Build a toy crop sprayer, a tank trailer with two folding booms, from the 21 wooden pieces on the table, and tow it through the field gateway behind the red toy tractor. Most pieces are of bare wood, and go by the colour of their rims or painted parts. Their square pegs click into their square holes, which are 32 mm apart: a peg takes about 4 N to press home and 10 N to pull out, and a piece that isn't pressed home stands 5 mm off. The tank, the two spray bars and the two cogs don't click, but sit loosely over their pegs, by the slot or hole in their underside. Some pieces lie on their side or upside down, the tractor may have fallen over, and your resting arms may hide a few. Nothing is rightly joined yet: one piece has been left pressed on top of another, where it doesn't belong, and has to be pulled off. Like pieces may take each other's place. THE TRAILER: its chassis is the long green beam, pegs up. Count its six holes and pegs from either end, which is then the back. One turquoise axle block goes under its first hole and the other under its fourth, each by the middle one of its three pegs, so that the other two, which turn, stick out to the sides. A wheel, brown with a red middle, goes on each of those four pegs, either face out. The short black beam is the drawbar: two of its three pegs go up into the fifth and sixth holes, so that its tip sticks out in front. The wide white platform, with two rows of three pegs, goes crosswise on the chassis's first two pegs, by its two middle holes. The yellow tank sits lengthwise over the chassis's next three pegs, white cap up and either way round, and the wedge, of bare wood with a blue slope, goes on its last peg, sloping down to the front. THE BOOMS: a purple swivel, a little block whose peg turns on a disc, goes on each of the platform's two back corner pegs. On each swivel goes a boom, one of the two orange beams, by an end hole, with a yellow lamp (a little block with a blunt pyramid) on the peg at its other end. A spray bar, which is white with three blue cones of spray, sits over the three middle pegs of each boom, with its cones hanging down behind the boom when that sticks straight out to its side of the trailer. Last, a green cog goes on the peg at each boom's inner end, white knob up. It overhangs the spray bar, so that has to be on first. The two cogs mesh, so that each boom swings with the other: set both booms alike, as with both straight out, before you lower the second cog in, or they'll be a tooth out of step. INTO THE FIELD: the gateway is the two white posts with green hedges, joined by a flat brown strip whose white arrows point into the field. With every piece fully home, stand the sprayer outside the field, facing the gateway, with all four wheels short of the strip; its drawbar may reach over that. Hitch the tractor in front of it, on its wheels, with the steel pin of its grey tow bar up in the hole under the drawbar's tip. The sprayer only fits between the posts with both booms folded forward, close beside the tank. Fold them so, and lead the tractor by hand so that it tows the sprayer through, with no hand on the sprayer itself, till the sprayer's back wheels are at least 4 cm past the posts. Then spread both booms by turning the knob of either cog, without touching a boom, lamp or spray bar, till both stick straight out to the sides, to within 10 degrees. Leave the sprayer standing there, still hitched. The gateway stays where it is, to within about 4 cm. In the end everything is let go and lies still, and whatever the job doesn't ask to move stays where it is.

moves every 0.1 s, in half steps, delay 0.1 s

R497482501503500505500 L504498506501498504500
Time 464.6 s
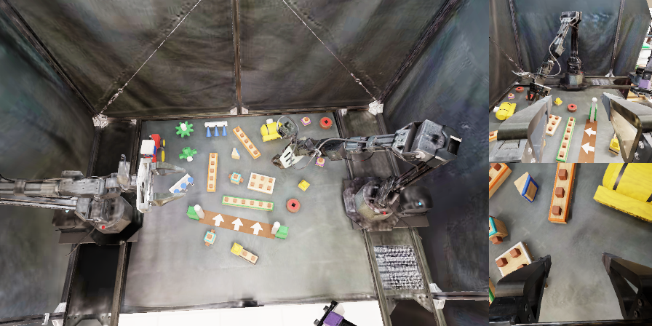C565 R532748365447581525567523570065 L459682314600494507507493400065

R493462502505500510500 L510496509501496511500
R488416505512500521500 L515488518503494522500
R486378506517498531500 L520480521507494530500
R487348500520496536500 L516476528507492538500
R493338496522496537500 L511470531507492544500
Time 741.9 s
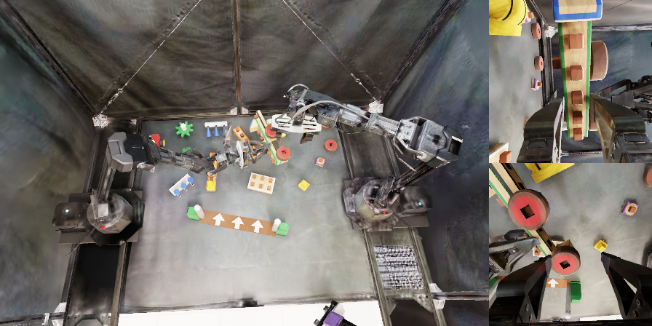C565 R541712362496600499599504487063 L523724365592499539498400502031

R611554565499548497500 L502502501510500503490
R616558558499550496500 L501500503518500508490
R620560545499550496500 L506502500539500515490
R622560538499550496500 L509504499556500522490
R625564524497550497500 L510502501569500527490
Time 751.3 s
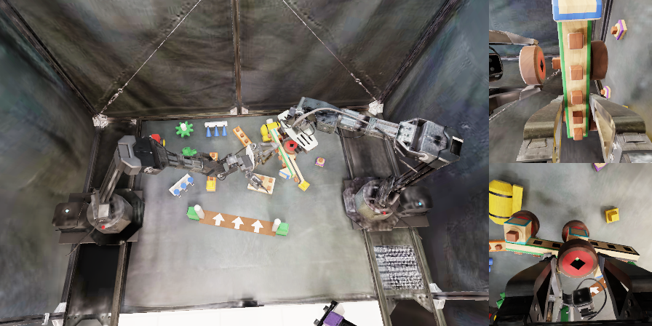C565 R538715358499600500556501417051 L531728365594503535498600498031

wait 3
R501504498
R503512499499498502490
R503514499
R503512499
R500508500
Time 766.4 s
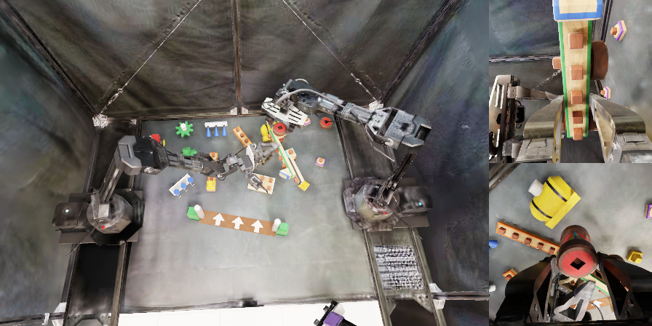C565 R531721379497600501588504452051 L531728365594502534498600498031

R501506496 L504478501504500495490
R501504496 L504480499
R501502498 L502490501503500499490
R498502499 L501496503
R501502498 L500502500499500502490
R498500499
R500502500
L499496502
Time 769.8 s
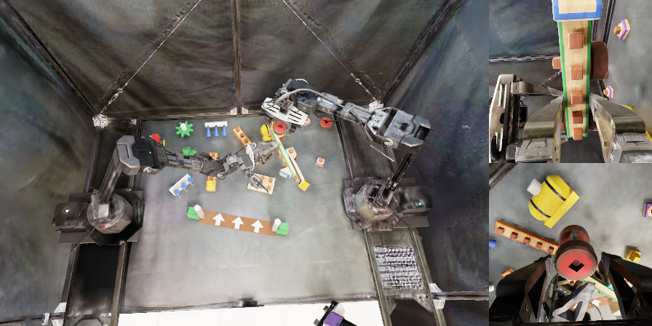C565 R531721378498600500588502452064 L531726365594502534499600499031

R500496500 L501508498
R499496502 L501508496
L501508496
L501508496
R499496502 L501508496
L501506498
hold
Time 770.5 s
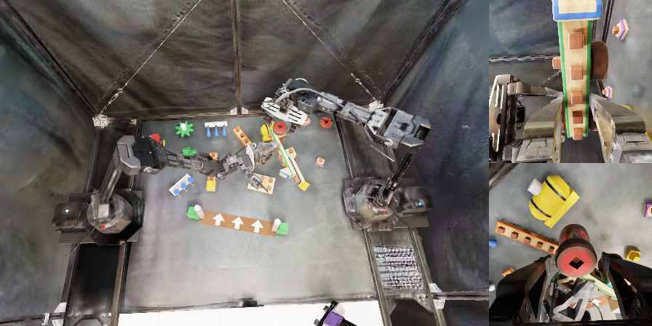C565 R531720378498600500588502452064 L531727365594502534498600499031

hold
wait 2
R502482501
R502472501
R511454504500508500500
R520438511501514503500
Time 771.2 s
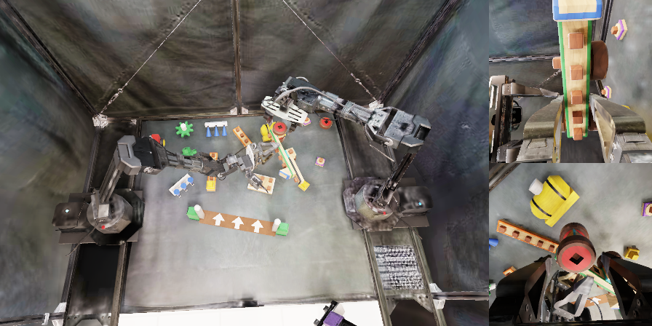C565 R531718378498600500587502451064 L531727365594503534498600499031

R556462522501542503500
R588492535500566500500
R610520536498580499500
R617538529497582497500
R613542520499582497500
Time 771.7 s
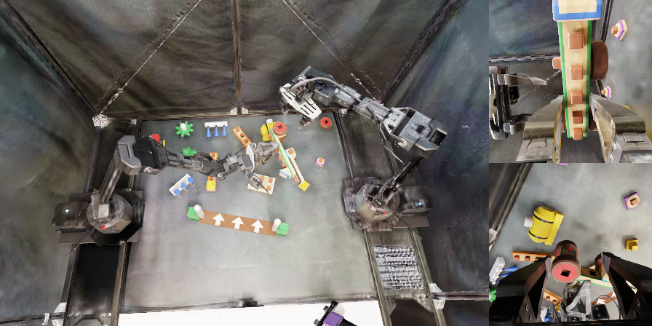C565 R544713384497600502561503421064 L531727365594503534498600498031

R611546513496582499500
R603550519496582499500
R592554528496584499500
R579558542497584497500
R569560554494582498500
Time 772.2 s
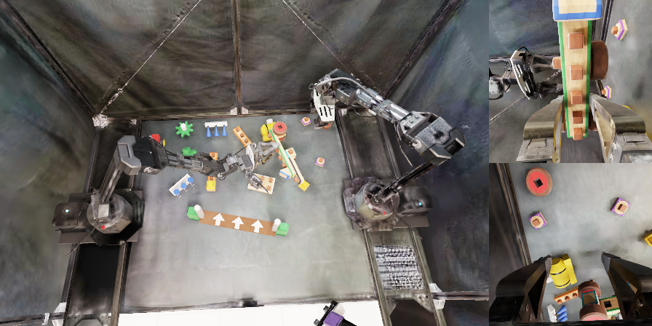C565 R564721392498600503499503400064 L531727365594503534498600498031

R569566560494582498500
R571570561492582498500
R570568556494578498500
R567566551494574498500
R553558536496556499500
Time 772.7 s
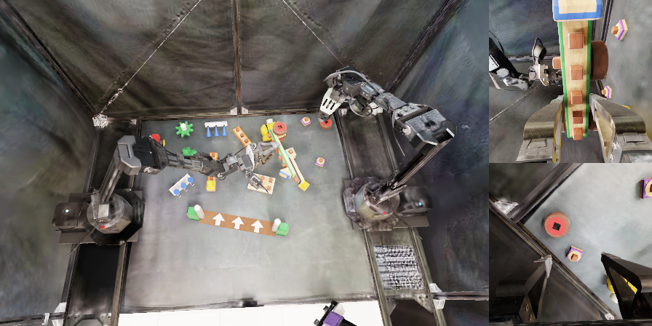C565 R578733407499600502440502420064 L531727365594502535498600498031

R541552524496538499500
R524546510496520499500
R513544498494508498500
R509534490494504498500
R510524489494502498500
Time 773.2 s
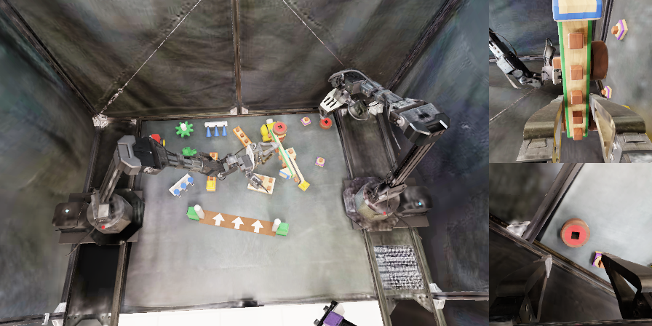C565 R584740413500600503424502435064 L531727365594502535498600498031

R511518487494502498500
R509518486494502498500
R509518486492502498500
R510516489494502498500
R509512490
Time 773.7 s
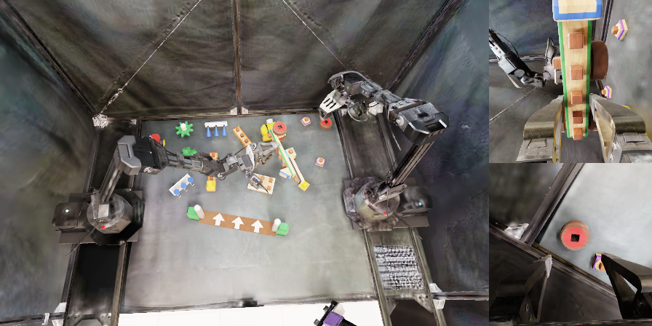C565 R584742412500600502424501435064 L531727365594502535498600498031

R506508494
R499504496
hold
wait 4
R499514502
R501526504
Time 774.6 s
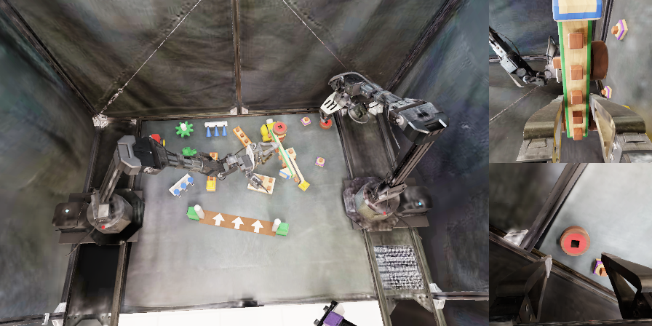C565 R585743411500600501424501436064 L531727365594502534498600498031

R501542503
R500552500
R500548500
R500540500
R502532501
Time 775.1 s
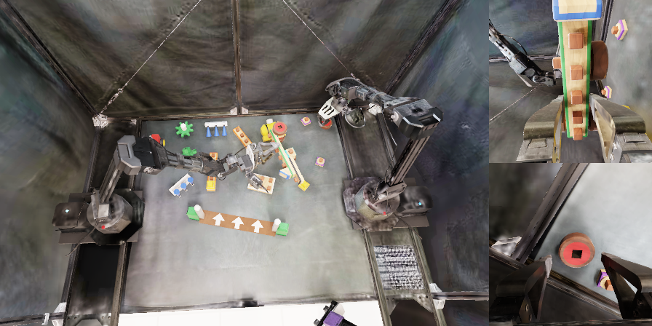C565 R585752411500600501423501436064 L531727365594502534498600498031

R501530498
R500518500
R502508501
hold
hold
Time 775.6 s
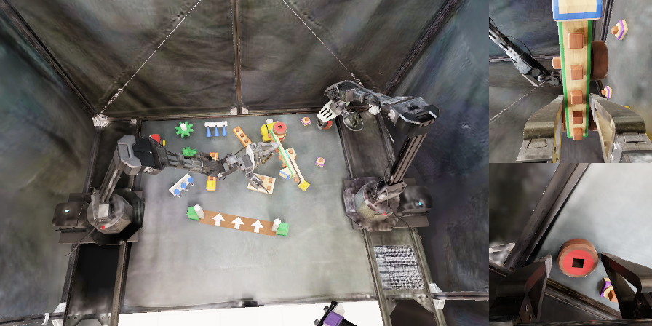C565 R585756411500600501423501436064 L531727365594502534498600498031

hold
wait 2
R500500500498498499460
R500500500498498499460
R499498502500500500460
R499500502500500500460
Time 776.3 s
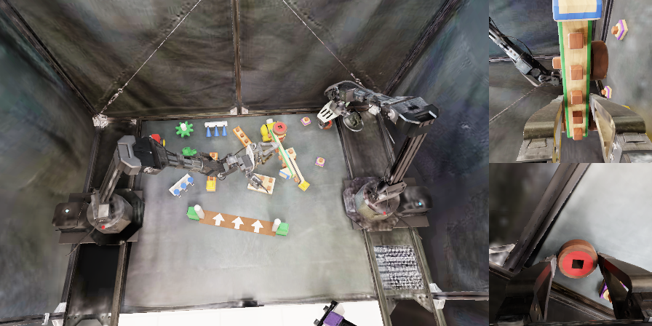C565 R585757411501600500424501436051 L531727365594502534498600498031

R499500502500500500460
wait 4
R499486502
R500472500
R485450493502490501490
R470432482502482501490
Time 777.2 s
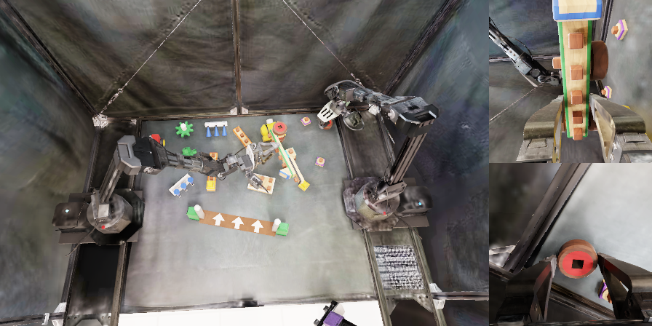C565 R585755410501600498424500435051 L531727365594502534498600498031

R442418458502464501490
R419412432502448501490
R406410419502438501490
R407414411502434501490
R409416410502434501490
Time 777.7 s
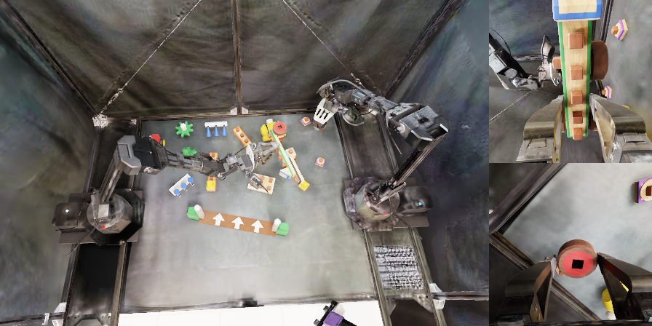C565 R572740398502600498448499414051 L531727365594502534498600498031

R409414410502432501490
R408412409504430501490
R408414409503430503490
R408412409505432504490
R410414408503432503490
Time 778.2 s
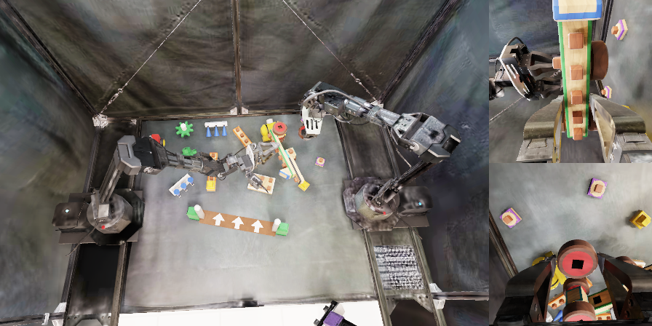C565 R552723378502600499498499400051 L531727365594502534498600498031

R410414408504432506490
R409414410504432506490
R422446418504442506490
R434480424503450503490
R464512455501472503490
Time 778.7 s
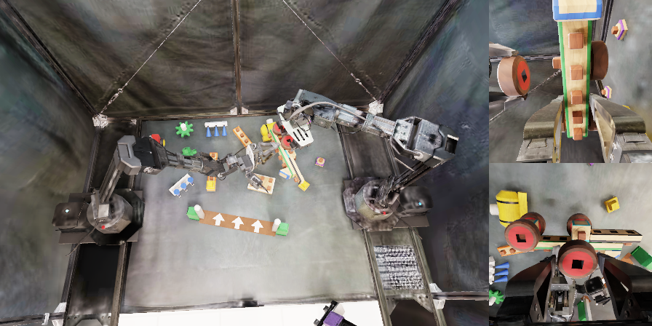C565 R534708358500600501545501411051 L531727365594502534498600498031

R486528479501486503490
R498522493
R499514496
R501504496
hold
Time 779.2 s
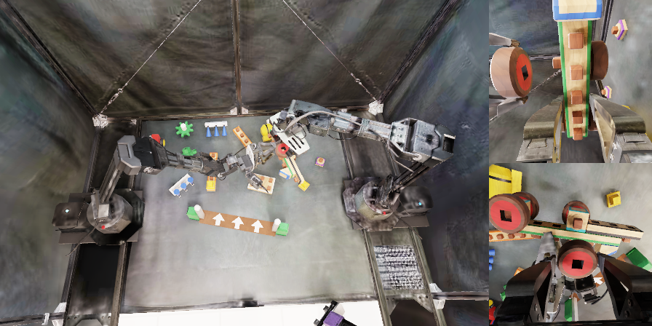C565 R531712353498600501553502415051 L531727365594502534498600498031

R501504496
R501502496
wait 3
R499496497
hold
hold
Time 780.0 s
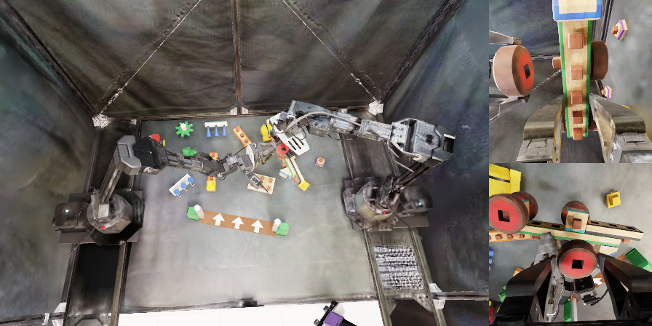C565 R531712353499600501553502415051 L531727365594502534498600498031

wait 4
R512502508
R524500518500502500490
R537502529
R546502538
R535512528
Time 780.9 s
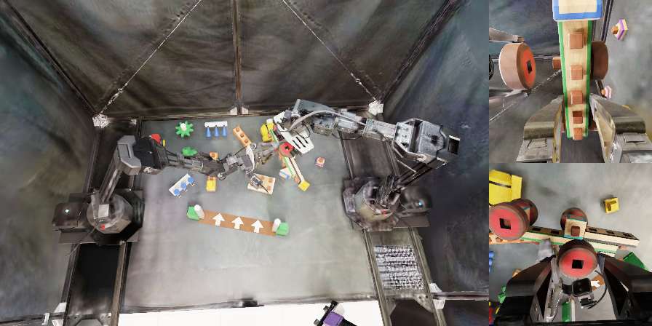C565 R535712355498600501554502416051 L531727365594502534498600498031

R518522514
R507526504
R504526501
R501516503
R501508503
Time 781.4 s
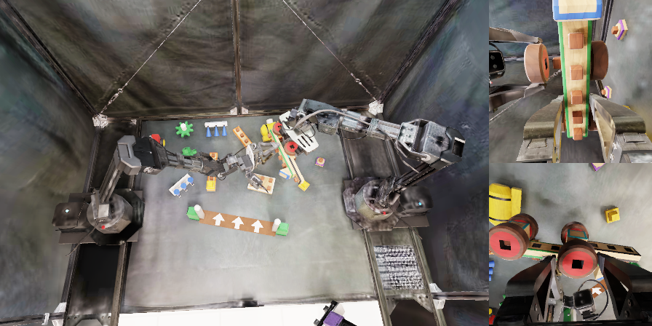C565 R539716357498600501553502415051 L531727365594502534498600498031

R503504505
R501502504
R501502504
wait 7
R501504498
R503506499500502500490
R501506498
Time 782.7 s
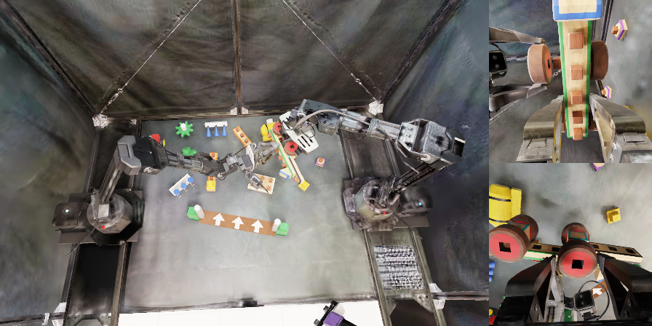C565 R539717358498600501553502415051 L531727365594502534498600498031

R500504500
R500504500
hold
R500502500
hold
